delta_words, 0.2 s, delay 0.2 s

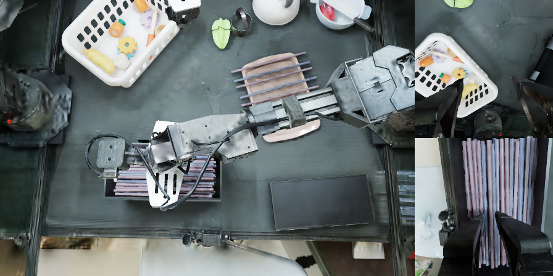R -113 668 65, -31 94 -11, 2 12 99, 12. L -70 558 367, 0 100 1, 26 1 -97, 61. Camera 838, -3 98 21, 100 3 0

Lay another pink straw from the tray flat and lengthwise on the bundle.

R right 1 up 15 away 1 tipnear 1 tipleft 2 close 1 L right 0 open 1
